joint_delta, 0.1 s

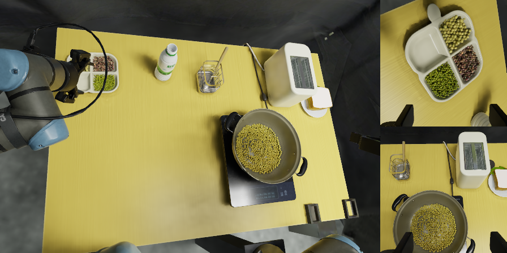R joints -72 -55 -110 -79 82 16, 379 -364 439, 49 -1 -87, -1 -100 0, 88. L joints -68 -107 -112 -37 63 -45, 636 291 131, 39 -33 -86, 80 -34 49, 87. Camera 292 199 874, 24 -28 -93, -7 -96 27

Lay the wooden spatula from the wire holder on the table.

L423516531509528288501
